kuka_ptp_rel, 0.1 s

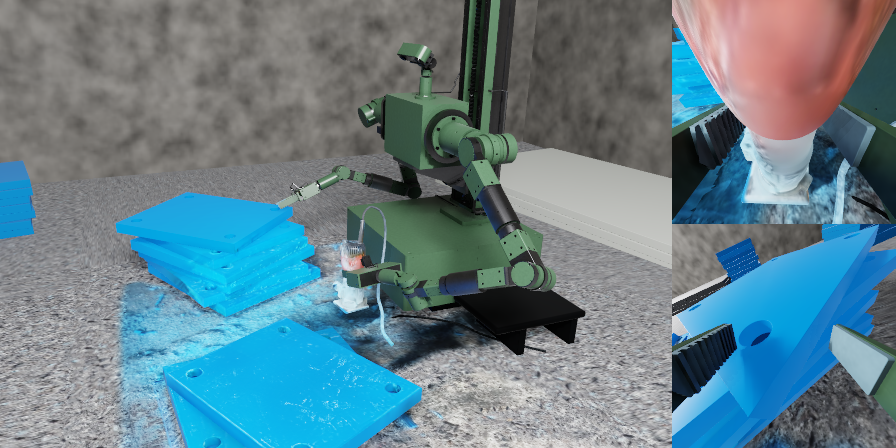R joints 70 -81 -74 -126 26 40 7, 397 -394 245, 93 1 -37, -11 -94 -31, 86. L joints -89 -37 149 -112 48 -21 -66, 308 167 188, 17 -94 -29, -98 -18 0, 64. Camera 938 1742 965, -32 -88 -34, -94 34 0

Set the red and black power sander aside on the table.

R: GRIP(85.9)
L: PTP_REL {A1 0.07, A2 0.25, A3 -0.50, A4 -0.84, A5 1.37, A6 0.10, A7 -1.69}
L: GRIP(22.9)
